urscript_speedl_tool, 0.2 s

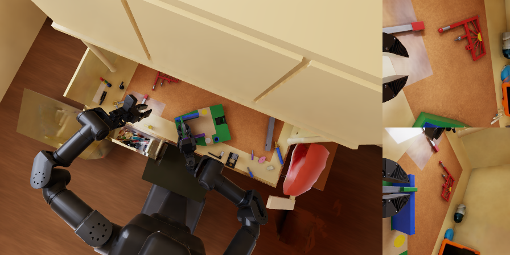R -40 987 121, -22 47 86, 97 0 24, 18. L -243 1049 226, 50 78 38, 71 -12 -69, 29. Camera 1126, 0 99 12, 100 0 0

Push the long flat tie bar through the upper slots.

speedl(in_tool([0.000, 0.000, 0.000, 0.00, 0.00, 0.00]), a=5) # right
rq_move(203) # right
speedl(in_tool([-0.003, -0.053, -0.015, 0.16, -0.23, -0.14]), a=5) # left
rq_move(174) # left
